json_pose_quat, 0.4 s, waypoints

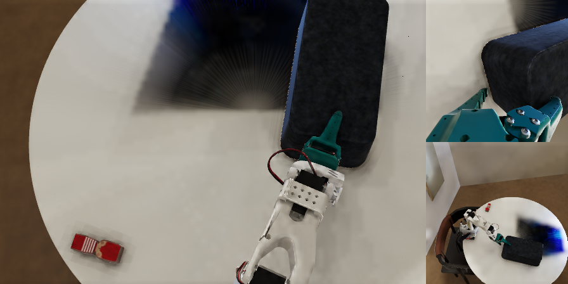R 215 -97 54, 44 -20 -88, 80 -35 48, 76. Camera 1 1 775, 31 7 -95, 1 -100 -7
{"arm": {"position": [0.215, -0.097, 0.054], "rotation": [0.208, 0.812, 0.530, 0.133], "gripper": 0.076}}

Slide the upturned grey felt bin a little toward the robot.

{"arm": {"position": [0.212, -0.097, 0.045], "rotation": [0.216, 0.809, 0.529, 0.137]}}
